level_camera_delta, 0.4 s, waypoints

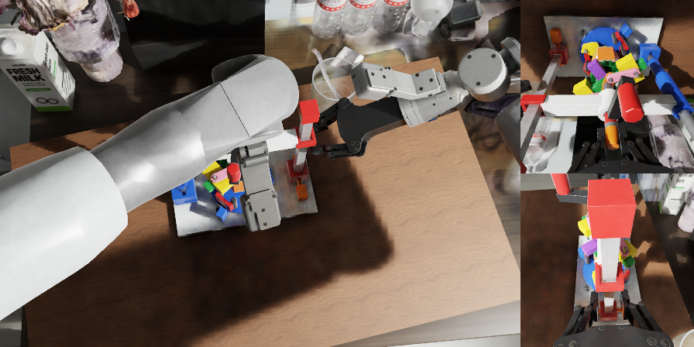R 88 811 329, -85 50 -15, -18 -1 98, 27. L -34 741 309, -8 96 26, -97 -1 -26, 16. Camera 1042, 0 95 32, 100 0 0

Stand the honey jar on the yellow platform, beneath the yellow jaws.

R500500500500500500499 L500500500500500500517
